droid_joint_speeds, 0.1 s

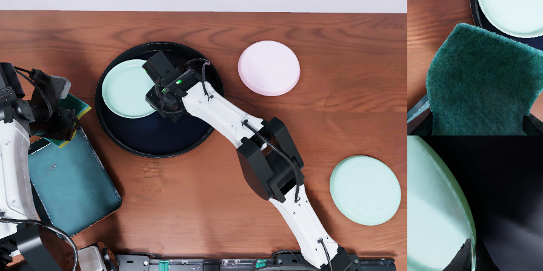R joints 42 143 120 -43 -6 79, 425 144 23, 24 35 -91, -55 -73 -42, 4. L joints 26 86 72 -57 14 32, 321 343 169, 39 -9 -92, -21 -98 1, 56. Camera 25 41 893, 34 -2 -94, 0 -100 2

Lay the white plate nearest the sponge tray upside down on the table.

[-0.08, -0.30, -0.05, -0.11, -0.07, -0.06, 1.00, 0.00, 0.00, 0.00, 0.00, 0.00, 0.00, 0.82]
